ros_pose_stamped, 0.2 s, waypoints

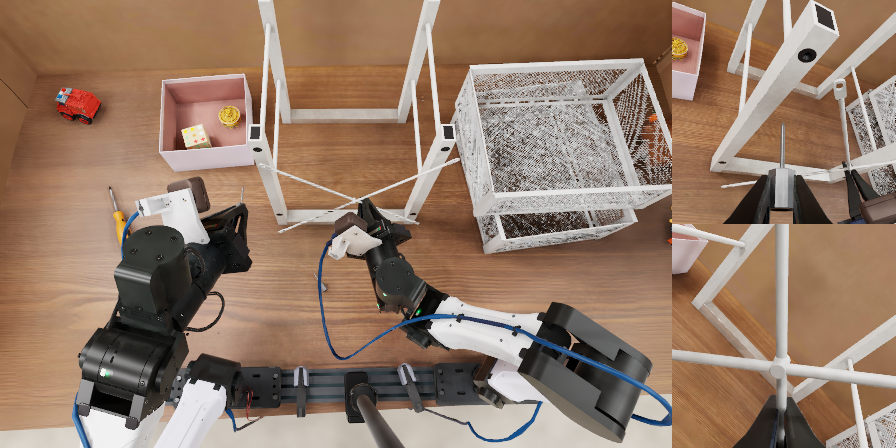R 307 -16 188, 97 21 -9, 21 -70 69, 4. L 235 179 336, 83 -29 -47, -4 -88 47, 12. Camera 19 47 893, 33 -1 -94, -2 -100 0
right_pose: {position: {x: 0.3070, y: -0.0156, z: 0.1879}, orientation: {x: 0.653, y: 0.343, z: 0.650, w: 0.183}}
right_gripper: {position: 0.0042}
left_pose: {position: {x: 0.2347, y: 0.1788, z: 0.3356}, orientation: {x: 0.853, y: 0.095, z: 0.463, w: 0.221}}
left_gripper: {position: 0.0122}

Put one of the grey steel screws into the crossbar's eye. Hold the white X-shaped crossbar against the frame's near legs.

right_pose: {position: {x: 0.3079, y: -0.0151, z: 0.1806}, orientation: {x: 0.653, y: 0.341, z: 0.645, w: 0.206}}
right_gripper: {position: 0.0000}
left_pose: {position: {x: 0.2346, y: 0.1816, z: 0.3397}, orientation: {x: 0.851, y: 0.120, z: 0.463, w: 0.219}}
left_gripper: {position: 0.0000}
